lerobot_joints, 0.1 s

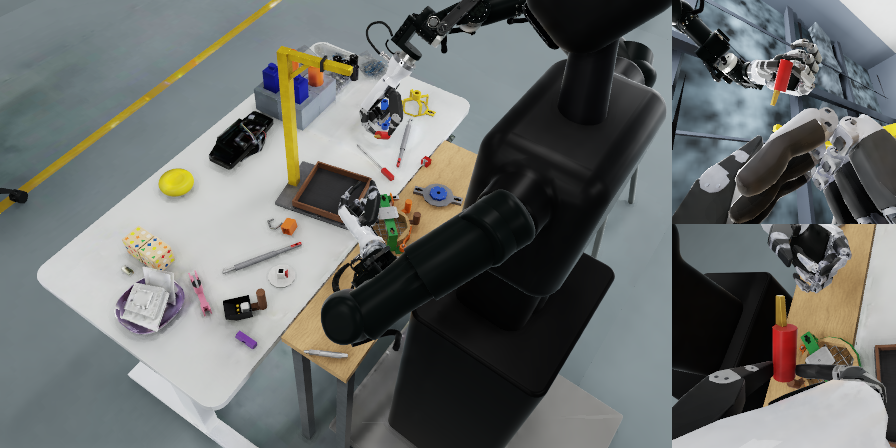R joints 93 -27 -4 76 -29 33 -25, 376 -31 270, -59 51 -63, 81 33 -48, 16, tips -15 125 191, -16 170 200, -26 128 150, -48 134 143, -69 139 137. L joints -36 42 7 -107 -8 17 -44, 339 89 235, 46 -69 56, 81 7 -59, 33, tips 57 128 192, 60 184 201, 60 135 146, 80 139 136, 101 145 128. Camera -145 775 1143, 40 -48 -78, -77 -64 0
{"right_j1.pos": 93.2, "right_j2.pos": -26.6, "right_j3.pos": -3.8, "right_j4.pos": 76.5, "right_j5.pos": -29.1, "right_j6.pos": 33.2, "right_j7.pos": -25.5, "right_grip.pos": 17, "right_thumb_x.pos": -14.5, "right_thumb_y.pos": 125.1, "right_thumb_z.pos": 190.6, "right_index_x.pos": -16.3, "right_index_y.pos": 169.8, "right_index_z.pos": 199.8, "right_middle_x.pos": -26.3, "right_middle_y.pos": 127.5, "right_middle_z.pos": 149.7, "right_ring_x.pos": -47.7, "right_ring_y.pos": 133.9, "right_ring_z.pos": 143.5, "right_little_x.pos": -68.8, "right_little_y.pos": 139.3, "right_little_z.pos": 137.3, "left_j1.pos": -36.1, "left_j2.pos": 42.5, "left_j3.pos": 6.6, "left_j4.pos": -106.9, "left_j5.pos": -8.0, "left_j6.pos": 17.1, "left_j7.pos": -44.3, "left_grip.pos": 34, "left_thumb_x.pos": 57.3, "left_thumb_y.pos": 128.3, "left_thumb_z.pos": 192.4, "left_index_x.pos": 60.0, "left_index_y.pos": 184.2, "left_index_z.pos": 201.4, "left_middle_x.pos": 59.8, "left_middle_y.pos": 135.4, "left_middle_z.pos": 146.1, "left_ring_x.pos": 79.7, "left_ring_y.pos": 139.3, "left_ring_z.pos": 136.2, "left_little_x.pos": 100.6, "left_little_y.pos": 144.6, "left_little_z.pos": 128.3}

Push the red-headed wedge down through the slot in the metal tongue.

{"right_j1.pos": 93.2, "right_j2.pos": -26.6, "right_j3.pos": -3.8, "right_j4.pos": 76.5, "right_j5.pos": -29.1, "right_j6.pos": 33.2, "right_j7.pos": -25.5, "right_grip.pos": 0, "right_thumb_x.pos": -14.6, "right_thumb_y.pos": 124.7, "right_thumb_z.pos": 190.7, "right_index_x.pos": -16.4, "right_index_y.pos": 169.8, "right_index_z.pos": 199.8, "right_middle_x.pos": -26.3, "right_middle_y.pos": 127.5, "right_middle_z.pos": 149.7, "right_ring_x.pos": -47.7, "right_ring_y.pos": 133.9, "right_ring_z.pos": 143.5, "right_little_x.pos": -68.8, "right_little_y.pos": 139.3, "right_little_z.pos": 137.3, "left_j1.pos": -32.8, "left_j2.pos": 40.6, "left_j3.pos": 1.8, "left_j4.pos": -101.0, "left_j5.pos": 2.2, "left_j6.pos": 16.2, "left_j7.pos": -44.2, "left_grip.pos": 38, "left_thumb_x.pos": 57.3, "left_thumb_y.pos": 129.2, "left_thumb_z.pos": 192.3, "left_index_x.pos": 60.1, "left_index_y.pos": 183.4, "left_index_z.pos": 201.3, "left_middle_x.pos": 59.8, "left_middle_y.pos": 135.4, "left_middle_z.pos": 146.1, "left_ring_x.pos": 79.7, "left_ring_y.pos": 139.3, "left_ring_z.pos": 136.2, "left_little_x.pos": 100.6, "left_little_y.pos": 144.6, "left_little_z.pos": 128.3}
